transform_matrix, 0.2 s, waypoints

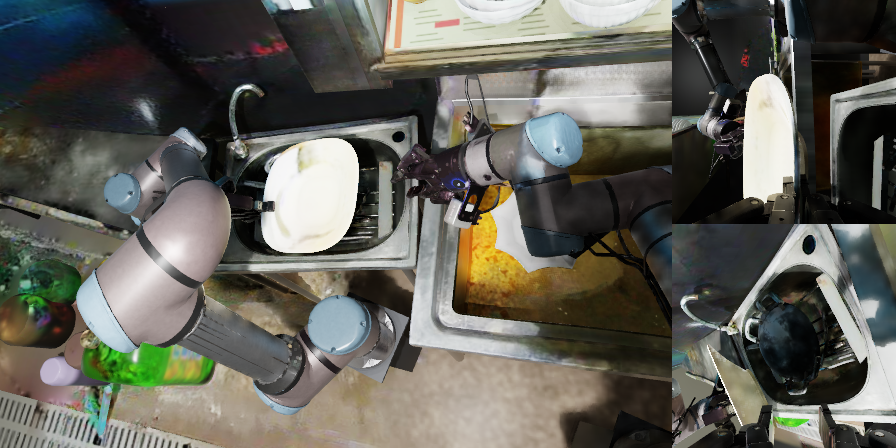R 283 269 312, -22 77 -61, -18 -64 -75, 40. L 162 547 252, 39 -92 -7, 0 8 -100, 6. Camera -1 3 1137, 18 39 -90, 42 -86 -29
right matrix: 0.961 -0.176 -0.215 0.283 0.054 -0.641 0.766 0.269 -0.273 -0.747 -0.606 0.312; gripper: 0.040
left matrix: -0.922 0.003 0.388 0.162 -0.386 0.081 -0.919 0.547 -0.035 -0.997 -0.074 0.252; gripper: 0.006

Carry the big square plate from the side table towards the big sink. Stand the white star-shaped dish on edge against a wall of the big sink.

right matrix: 0.788 -0.585 -0.193 0.316 -0.263 -0.603 0.753 0.204 -0.557 -0.543 -0.629 0.273
left matrix: -0.922 0.003 0.388 0.162 -0.386 0.081 -0.919 0.547 -0.034 -0.997 -0.074 0.252; gripper: 0.000
